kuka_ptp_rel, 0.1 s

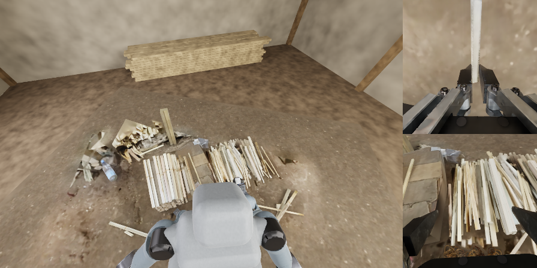R joints -90 66 22 116 22 -27 10, 424 -209 245, 81 12 -57, 14 -99 -1, 101. L joints 83 -52 8 -110 -102 -1 -70, 145 190 65, 2 3 -100, 70 -71 -1, 10. Camera -67 44 1472, 63 -2 -78, -7 -100 -3

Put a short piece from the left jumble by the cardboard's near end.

L: PTP_REL {A1 -1.45, A2 -1.44, A3 1.68, A4 0.72, A5 1.01, A6 1.22, A7 -0.83}
L: GRIP(0.0)
